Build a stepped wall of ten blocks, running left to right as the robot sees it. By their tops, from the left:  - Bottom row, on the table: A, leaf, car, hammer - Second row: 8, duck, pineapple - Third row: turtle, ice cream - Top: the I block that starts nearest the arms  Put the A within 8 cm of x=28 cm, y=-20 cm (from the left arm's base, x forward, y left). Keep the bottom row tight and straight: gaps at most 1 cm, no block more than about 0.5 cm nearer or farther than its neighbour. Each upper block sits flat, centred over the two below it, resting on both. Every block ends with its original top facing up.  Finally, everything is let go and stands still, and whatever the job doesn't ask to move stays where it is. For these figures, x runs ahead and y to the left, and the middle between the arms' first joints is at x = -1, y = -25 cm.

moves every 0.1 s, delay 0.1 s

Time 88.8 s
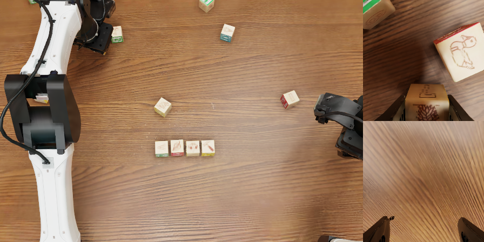C571 R583696309501600499547501588062 L446721378509597521594499466030

L526451471506517499490
L530463467505518498490
L532477465503519497490
L532485462501519497490
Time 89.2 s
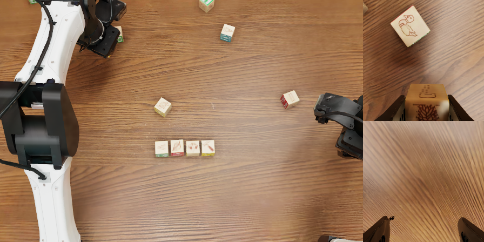C571 R583696309501600499547501588062 L453710370511597522587501451030

L531486462501518497490
L532483463503518497490
L532481464504518496490
L531481463503518496490
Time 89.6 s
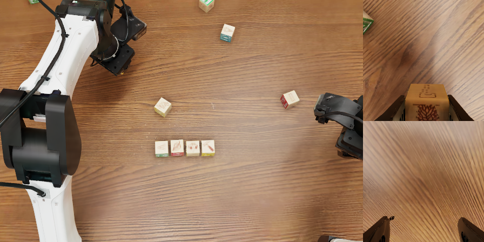C571 R583696309501600499547501588062 L463710358515597517576500436030

L531483462502518496490
L531485462502518496490
L532486462502518496490
L531487461502518496490
